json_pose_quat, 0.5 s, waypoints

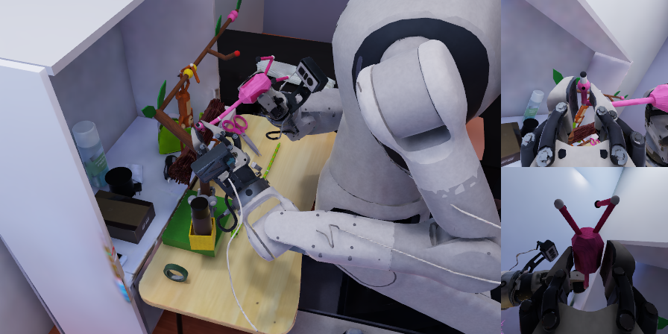R 264 108 474, 17 67 72, 73 -57 36, 38. L 347 193 428, 76 -42 49, -64 -62 46, 14. Camera 53 802 957, 22 -69 -69, -95 -30 0
{"right": {"position": [0.264, 0.108, 0.474], "rotation": [0.351, -0.219, -0.300, -0.860], "gripper": 0.038}, "left": {"position": [0.347, 0.193, 0.428], "rotation": [0.435, 0.505, 0.010, 0.745], "gripper": 0.014}}

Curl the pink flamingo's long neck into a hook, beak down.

{"right": {"position": [0.266, 0.111, 0.475], "rotation": [0.339, -0.243, -0.320, -0.851], "gripper": 0.000}, "left": {"position": [0.338, 0.190, 0.436], "rotation": [0.285, 0.494, -0.074, 0.818], "gripper": 0.000}}
